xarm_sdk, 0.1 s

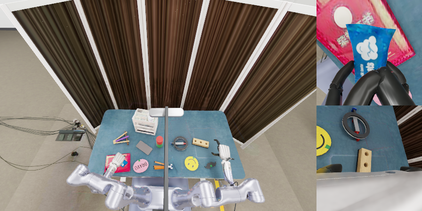R 357 -422 222, 54 55 -64, 82 -16 56, 96, tips -20 76 136, -31 154 143, -31 74 86, -43 74 67, -58 71 57. L 266 361 70, -1 -1 -100, 87 -49 0, 50, tips 23 90 125, 45 128 145, 34 77 77, 47 83 63, 62 81 51. Camera -63 18 1289, 62 2 -79, 3 -100 0
right.set_servo_cartesian([356.7, -421.9, 222.5, 139.0, -32.2, 103.9])
right.set_gripper_position(850)
right.move_thumb(-19.9, 75.8, 136.5)
right.move_index(-30.6, 154.1, 142.8)
right.move_middle(-31.1, 74.1, 86.0)
right.move_ring(-42.6, 74.4, 67.1)
right.move_little(-58.5, 71.3, 57.2)
left.set_servo_cartesian([266.0, 360.7, 70.0, -179.8, 0.7, 60.6])
left.set_gripper_position(455)
left.move_thumb(23.0, 90.0, 125.3)
left.move_index(44.8, 127.9, 144.5)
left.move_middle(33.7, 76.9, 77.0)
left.move_ring(46.7, 83.4, 62.6)
left.move_little(61.5, 80.9, 51.3)

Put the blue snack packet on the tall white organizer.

left.set_servo_cartesian([266.8, 364.2, 79.9, -179.8, 0.1, 60.5])
left.set_gripper_position(4)
